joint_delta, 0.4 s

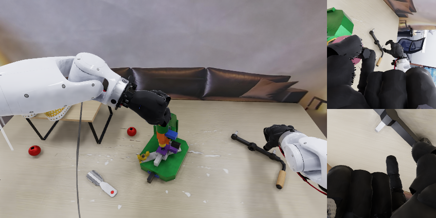R joints -46 -24 14 -80 -21 24 1, 517 -442 69, 13 17 -98, -80 59 0, 28, tips -44 -128 196, -23 -159 196, -42 -128 96, -29 -131 86, -8 -124 83. L joints -2 -50 13 -89 104 -15 50, 488 -5 295, 57 -23 -79, -36 -93 1, 13, tips -7 145 195, -8 159 182, -28 134 93, -16 135 89, 2 128 78. Camera 83 -17 686, 72 1 -69, 1 -100 -1

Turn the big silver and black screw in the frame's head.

R500500500500500500500502t501499500i501501499r500500500 L498420517665553593728487t500500500i500501500m500500500r500500500
